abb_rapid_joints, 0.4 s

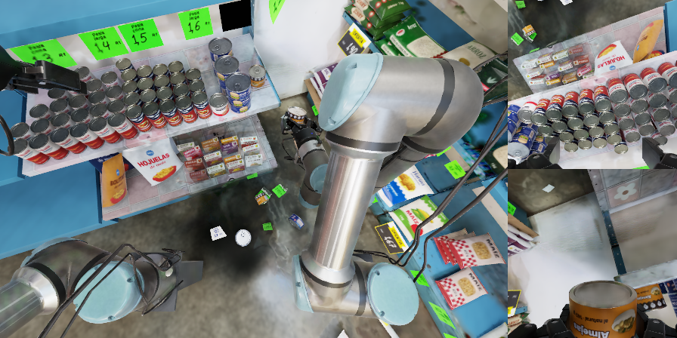R joints 85 -45 142 -258 -77 10, 548 -156 604, 94 15 -31, -8 97 23, 66. L joints 71 -127 113 -102 -81 -16, 369 366 930, 47 1 -88, -1 100 1, 88. Camera 73 -4 1254, 38 0 -93, 1 -100 1
T_ROB_R: MoveAbsJ [85.3,-45.3,141.7,-257.7,-76.8,9.6], vmax, fine, tool0;
T_ROB_R: g_MoveTo 66.0;
T_ROB_L: MoveAbsJ [71.4,-127.3,112.5,-102.1,-80.9,-16.4], vmax, fine, tool0;
T_ROB_L: g_MoveTo 87.6;

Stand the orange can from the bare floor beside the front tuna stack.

T_ROB_R: MoveAbsJ [92.2,-34.3,118.6,-268.8,-73.0,2.4], vmax, fine, tool0;
T_ROB_R: g_MoveTo 26.4;
